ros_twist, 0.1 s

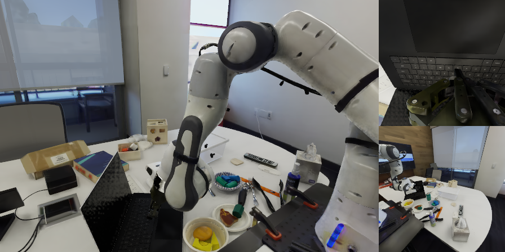R 505 298 51, 30 19 -93, -77 63 -11, 0. Camera -86 589 653, 74 -58 -34, -60 -80 3

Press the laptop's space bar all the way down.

twist: {linear: {x: 0.002, y: 0.000, z: -0.006}, angular: {x: 0.00, y: 0.00, z: 0.00}}
gripper: {position: 0.000}
